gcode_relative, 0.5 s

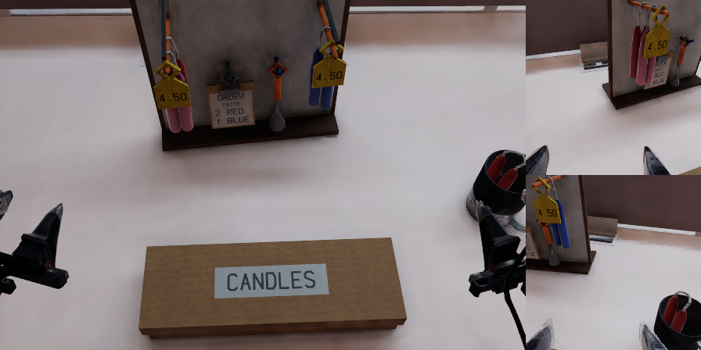R 313 -253 221, 94 27 -21, 27 -96 -1, 56. L 311 265 221, 95 -23 -23, -24 -97 0, 57. Camera 4 -1 721, 58 2 -82, 2 -100 -1

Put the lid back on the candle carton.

M2
